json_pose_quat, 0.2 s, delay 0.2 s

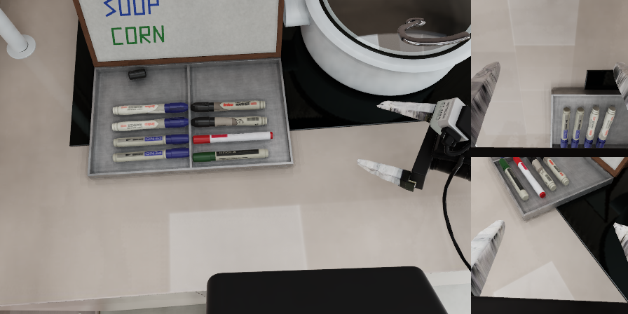R 335 -182 128, 47 82 -32, 87 -49 0, 100. L 318 398 128, 0 16 -99, 100 4 1, 100. Camera 99 39 684, 35 -1 -94, -3 -100 0
{"right": {"position": [0.335, -0.182, 0.128], "rotation": [0.293, -0.704, -0.409, -0.502], "gripper": 0.100}, "left": {"position": [0.318, 0.398, 0.128], "rotation": [0.056, -0.692, -0.717, -0.060], "gripper": 0.100}}

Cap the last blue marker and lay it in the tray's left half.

{"done": true}
